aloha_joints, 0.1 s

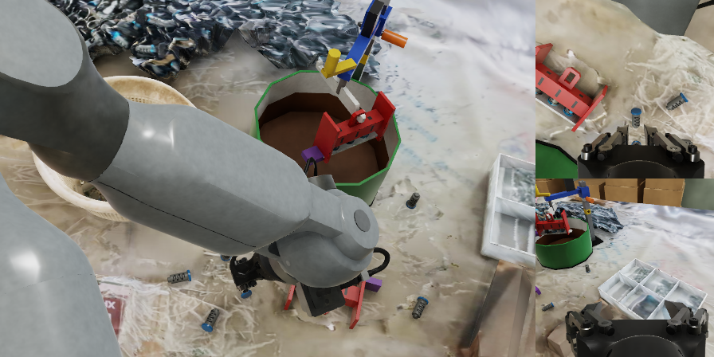R joints 42 -55 -66 123 55 -33 -51, 293 -464 217, 75 29 -59, 35 -94 -1, 89. L joints 133 71 -81 -118 3 28 60, 383 74 44, 27 11 -96, -36 93 1, 23. Camera 9 197 851, 55 -17 -82, -9 -99 14
[2.322, 1.235, -1.417, -2.053, 0.056, 0.493, 1.047, 0.26, 0.734, -0.961, -1.153, 2.143, 0.958, -0.579, -0.882, 1.00]

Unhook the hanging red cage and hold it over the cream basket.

[2.310, 1.231, -1.426, -2.061, 0.050, 0.490, 1.054, 0.27, 0.734, -0.961, -1.153, 2.143, 0.958, -0.579, -0.882, 1.00]
